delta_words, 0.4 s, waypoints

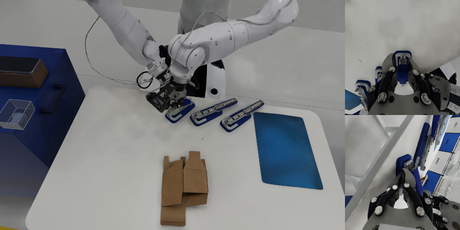R 55 712 591, 59 60 -54, 44 -80 -40, 0. L 6 667 511, -21 96 -19, -68 0 73, 26. Camera 729, 2 81 59, 100 -3 0

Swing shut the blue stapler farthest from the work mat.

R left 2 down 4 away 3 tipleft 1 L down 16 near 1 tipright 1 close 8
